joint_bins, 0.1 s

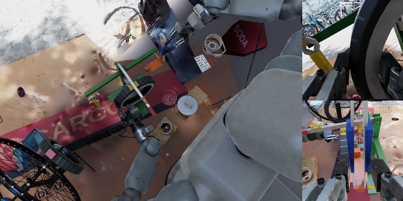R joints -14 10 -41 95 56 7 -54, 431 -215 407, 23 85 -47, 97 -26 0, 26. L joints 44 -53 55 -85 -11 -12 -62, 475 76 241, 97 -23 -1, -21 -86 -46, 32. Camera 152 191 1365, 17 -19 -97, -75 -66 0

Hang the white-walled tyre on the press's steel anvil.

128 128 128 128 128 128 128 34 126 126 127 131 126 128 130 25
